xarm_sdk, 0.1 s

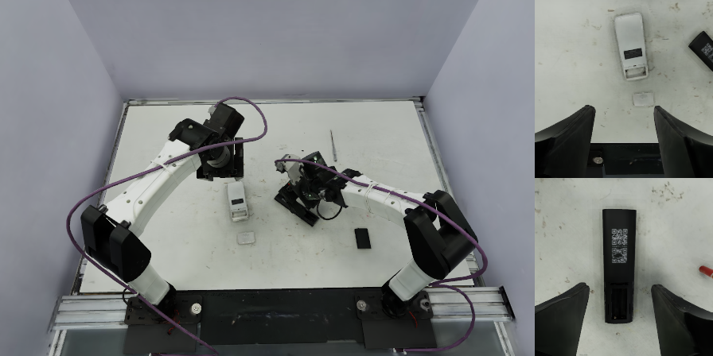R 294 -72 64, 38 44 -81, 76 -65 0, 64. L 299 138 206, 42 -1 -91, -1 -100 1, 65. Camera -170 19 950, 52 0 -85, -2 -100 -2
right.set_servo_cartesian([293.7, -72.4, 64.3, 179.7, -35.7, 49.4])
right.set_gripper_position(602)
left.set_servo_cartesian([299.3, 137.8, 206.4, 179.5, -25.0, -0.1])
left.set_gripper_position(610)

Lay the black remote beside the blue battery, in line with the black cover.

right.set_servo_cartesian([293.0, -73.0, 63.1, 179.4, -35.6, 49.6])
right.set_gripper_position(601)
left.set_servo_cartesian([299.2, 137.9, 206.6, 179.5, -25.0, -0.1])
left.set_gripper_position(609)
